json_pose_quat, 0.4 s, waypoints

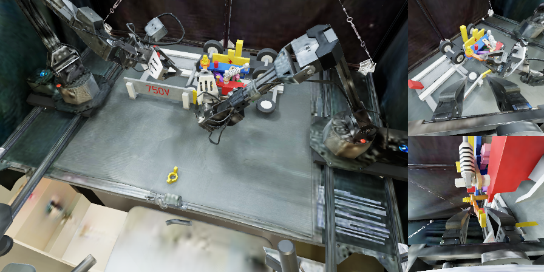R 91 8 129, 97 24 -9, -8 -5 -100, 33. L 49 95 181, 58 -58 -57, -71 -70 0, 45. Camera -563 -161 708, 57 15 -81, 25 -97 -1
{"right": {"position": [0.091, 0.008, 0.129], "rotation": [0.526, -0.589, 0.444, -0.424], "gripper": 0.033}, "left": {"position": [0.049, 0.095, 0.181], "rotation": [0.179, 0.817, -0.341, 0.429], "gripper": 0.045}}

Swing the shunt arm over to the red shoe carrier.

{"right": {"position": [0.020, -0.008, 0.134], "rotation": [0.529, -0.591, 0.437, -0.424], "gripper": 0.034}, "left": {"rotation": [0.179, 0.818, -0.341, 0.428]}}
